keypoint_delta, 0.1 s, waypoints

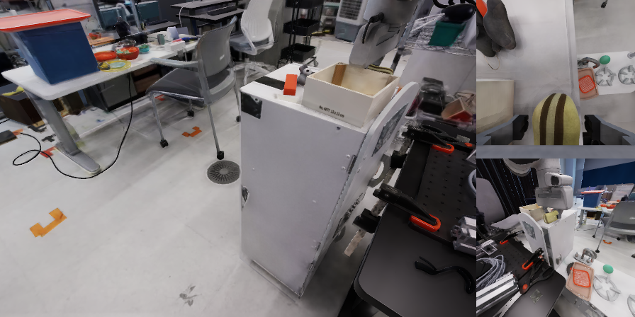R 309 207 559, 0 100 0, 69 0 72, 70. Camera 239, 0 65 76, 100 1 0

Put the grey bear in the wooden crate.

R500500500499500502500499501
